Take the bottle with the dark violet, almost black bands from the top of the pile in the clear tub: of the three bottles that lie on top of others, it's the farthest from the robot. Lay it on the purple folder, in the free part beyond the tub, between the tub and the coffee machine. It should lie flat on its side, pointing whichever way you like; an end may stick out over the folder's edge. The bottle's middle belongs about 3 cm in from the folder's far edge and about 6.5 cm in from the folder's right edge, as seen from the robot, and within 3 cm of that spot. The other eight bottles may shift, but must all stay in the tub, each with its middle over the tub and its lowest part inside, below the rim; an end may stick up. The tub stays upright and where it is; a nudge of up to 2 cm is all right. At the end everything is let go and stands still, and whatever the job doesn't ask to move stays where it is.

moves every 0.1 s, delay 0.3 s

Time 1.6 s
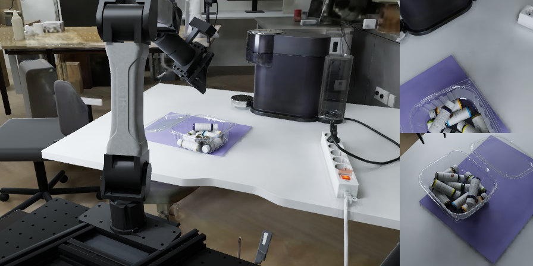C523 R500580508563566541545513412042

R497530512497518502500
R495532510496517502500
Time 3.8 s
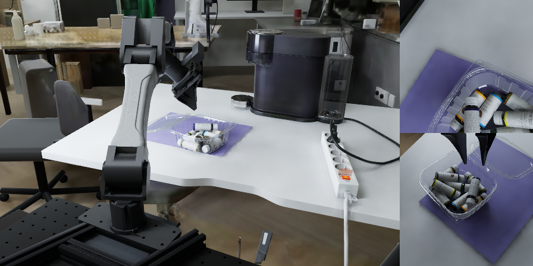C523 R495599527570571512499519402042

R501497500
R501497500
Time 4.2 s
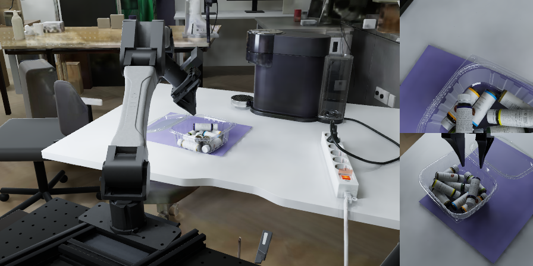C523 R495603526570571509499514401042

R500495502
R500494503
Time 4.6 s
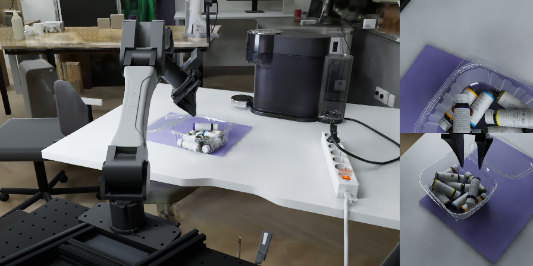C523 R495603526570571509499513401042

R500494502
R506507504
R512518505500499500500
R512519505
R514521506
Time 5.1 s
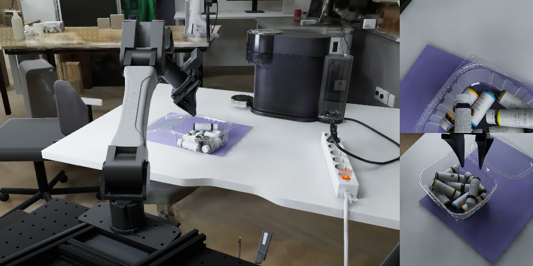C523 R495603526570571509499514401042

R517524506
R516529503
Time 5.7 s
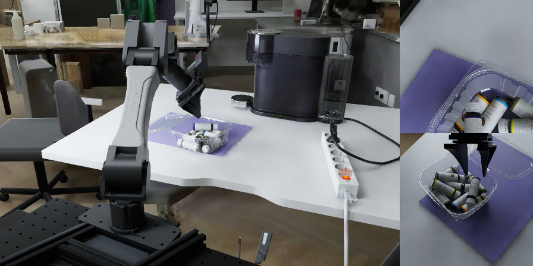C523 R499606529571569513499519402042

R506532497494499502500
R505531497494499502500
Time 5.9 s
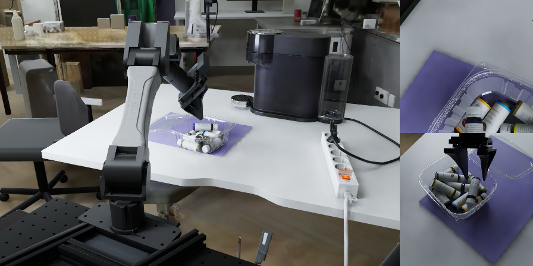C523 R500608530571569513499519402042

R506532497494499502500
R507531497495499502500
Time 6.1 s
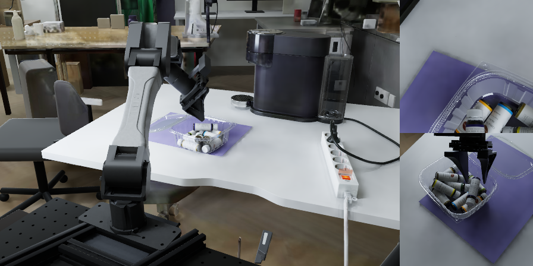C523 R501609530571569513499520402042

R506529497495499502500
R505527495494499502500
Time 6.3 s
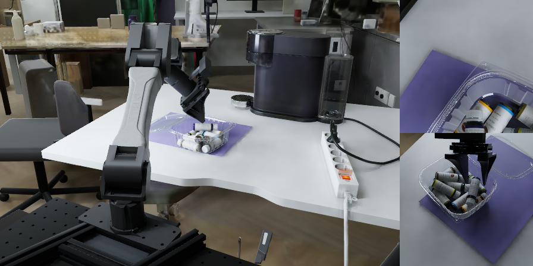C523 R502611530571569513500519402042

R503525495494499503500
R502525495494499503500
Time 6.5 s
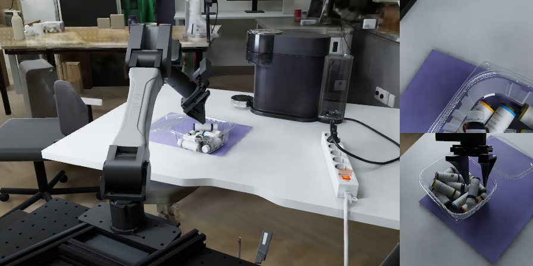C523 R502612531571569513500519402042

R502525495494499503500
R502524495494499503500
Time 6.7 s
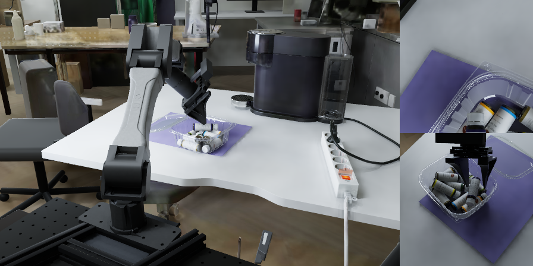C523 R503612531572569513500519402042

R502521495495499502500
R501511498
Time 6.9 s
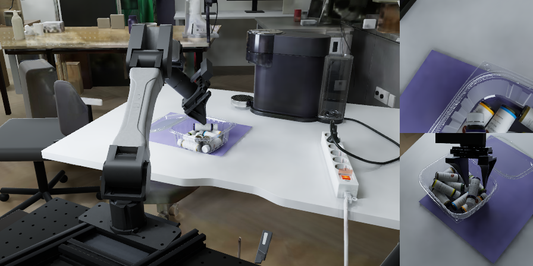C523 R503612531571569513500519402042

hold
R499497502
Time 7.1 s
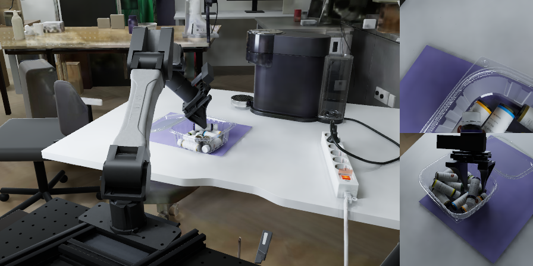C523 R503617530571570511500516401042

R499497502
R499497502
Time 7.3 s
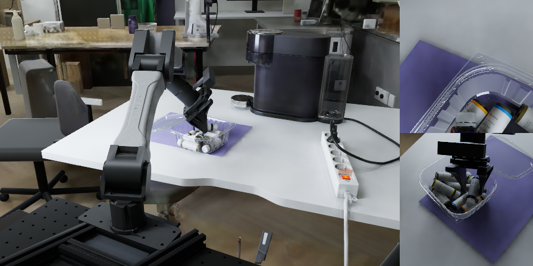C523 R504619529570571510500513401042

R499497502
R499497501
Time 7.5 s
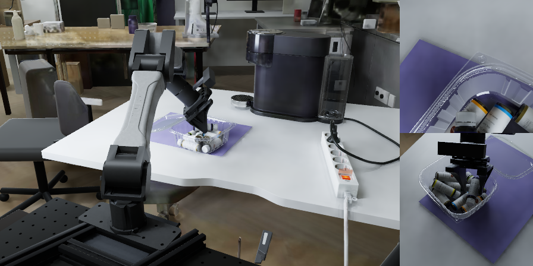C523 R504619529570571510500513401042

R499497501
R499497501
R500497500
R500497500
R500497500501501500469
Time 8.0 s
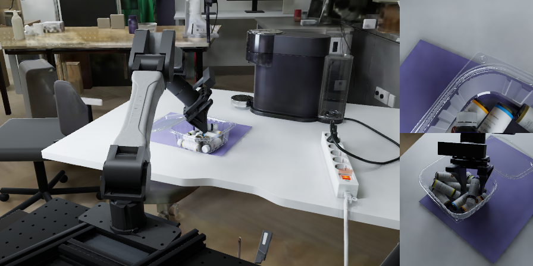C523 R504619529570571510501514401042

R500498500501501500469
R500498500501501500482
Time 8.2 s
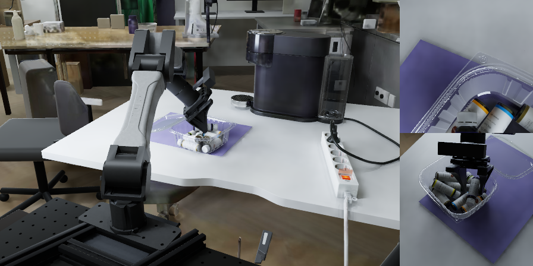C523 R504619529570571510501514401042

R500498500500500500491
R500498499500500500491
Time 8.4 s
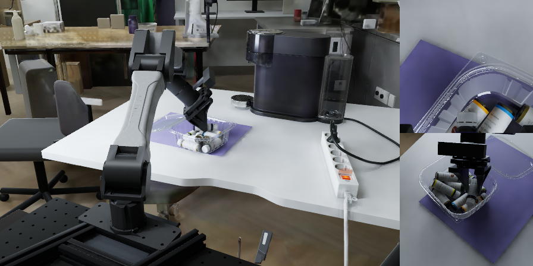C523 R504619529570571510500514401024

R500498499500500500491
R499493497
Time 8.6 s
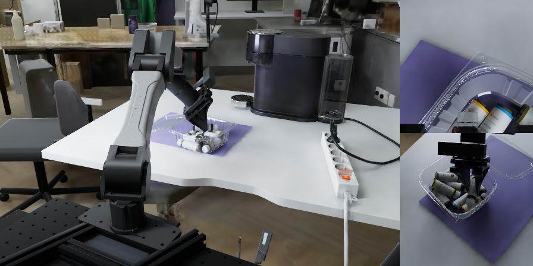C523 R504619529570571510500514401020

R499488494
R500479492500497500490
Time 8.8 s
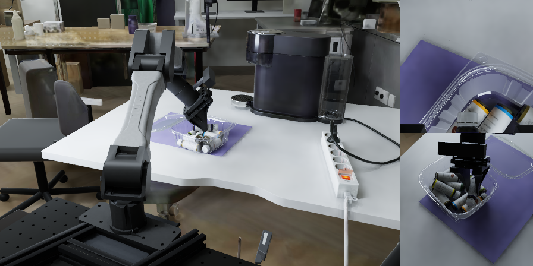C523 R504619529570571510500514401020

R501470492500494499490
R504464498500489498490
R507462506501486498490
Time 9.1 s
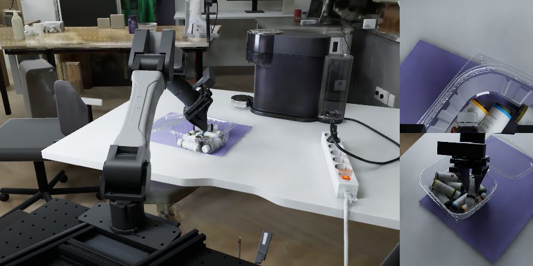C523 R503619528570571510500513401020

R510468510501485498490
R512477509500486498490
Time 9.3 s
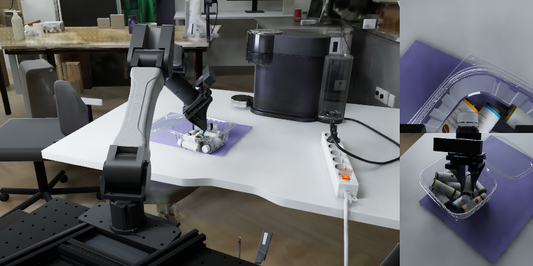C523 R503616526569571510503511401020

R510487506499490498490
R506493503499493499490
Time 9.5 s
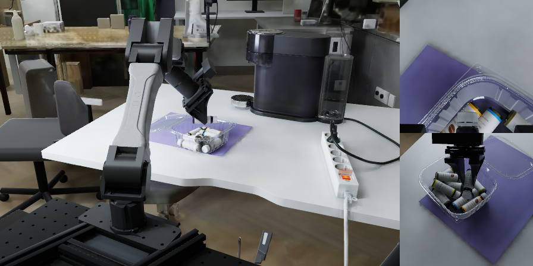C523 R503610527569571515509512401020

R502495503499495499490
R501495502500497500490
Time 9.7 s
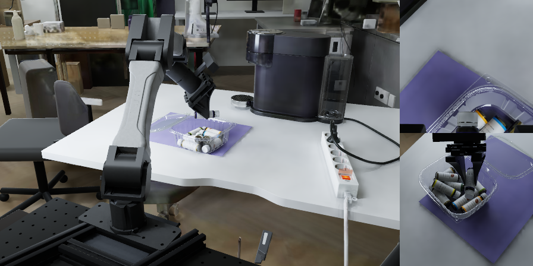C523 R505607528569570519515512402020

R502494502
R502494502
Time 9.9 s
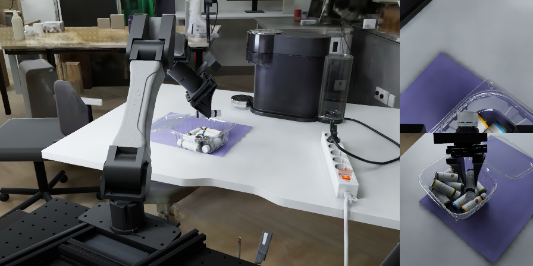C523 R506607528568570520518511402020

R502494502
R502494501
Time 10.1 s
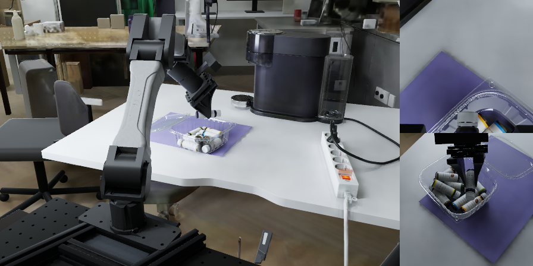C523 R506607528568570521519510402020

R502494501
R502496500
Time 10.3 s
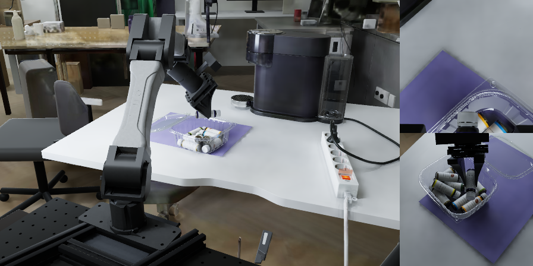C523 R506607528568570521520510403020

hold
hold
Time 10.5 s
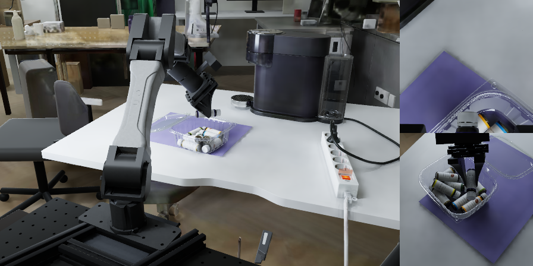C523 R506606529568570522520511403020

R499502499
R499502499
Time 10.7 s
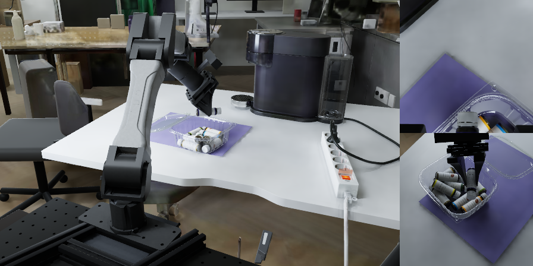C523 R507605529568570522520512403020

R499502499
R499502499
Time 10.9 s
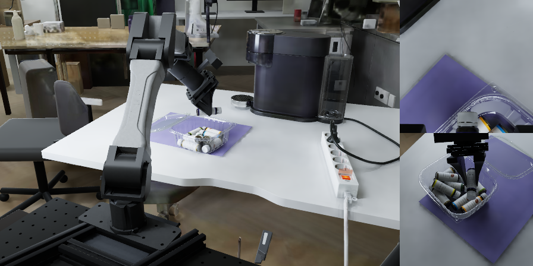C523 R507605529568570522520512403020

R499502499
R499502499
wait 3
R504500506499496499490
R508498512499491499490
R518496523499485499490
R527495534499480498490
R534497543499478497490
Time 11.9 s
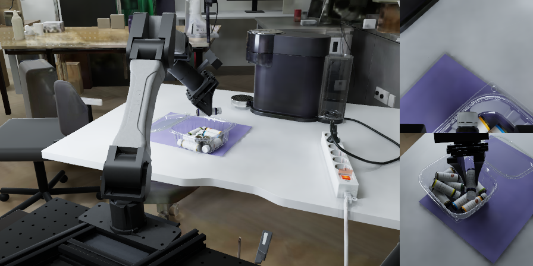C523 R507605529568570523522511403020

R534507545497476497490
R523518533495480498490
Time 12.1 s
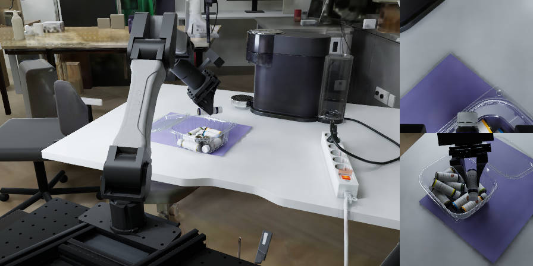C523 R509604531566570527528510405020

R516531526492478498490
R514537523491476497490
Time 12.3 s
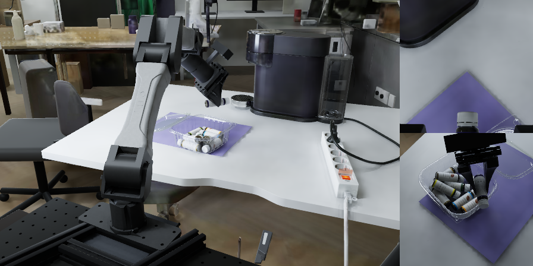C523 R515599538565568535537512408020

R513540523492475497490
R514542521494475497490
